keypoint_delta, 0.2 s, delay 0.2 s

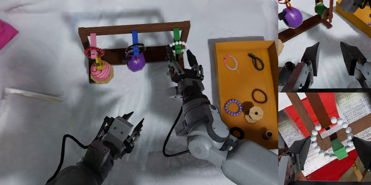R 114 996 464, -19 23 96, -87 -48 -6, 66. L -7 1012 264, 47 53 70, 83 0 -55, 35. Camera 1229, 0 95 32, 100 0 0

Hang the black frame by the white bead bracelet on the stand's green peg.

R500502501511508501484493497 L500500500504500498496500503
